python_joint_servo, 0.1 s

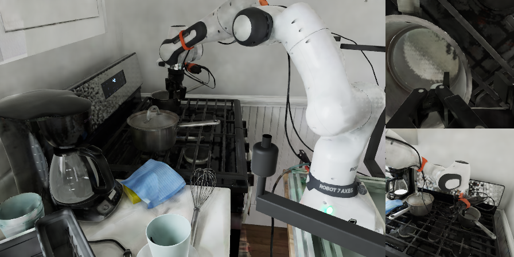R joints -39 43 -1 -76 0 127 -89, 601 -490 102, 10 -8 -99, -77 63 -13, 59. Camera 215 723 543, 22 -88 -42, -97 -24 0
arm.servo_j([-0.675, 0.754, -0.010, -1.319, -0.005, 2.210, -1.547])
arm.gripper.move(0.059)

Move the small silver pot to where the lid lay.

arm.servo_j([-0.677, 0.781, -0.010, -1.299, -0.006, 2.227, -1.552])
arm.gripper.move(0.060)
